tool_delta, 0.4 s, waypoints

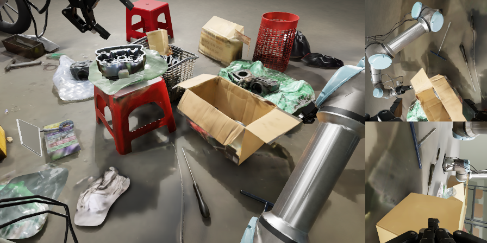R 440 597 676, -88 35 -31, -29 -93 -23, 1. L -140 187 545, 71 71 -3, -71 71 3, 88. Camera 759, 0 66 75, 100 -1 0

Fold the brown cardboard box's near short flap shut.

R508531516501500500499 L500500500500500500499
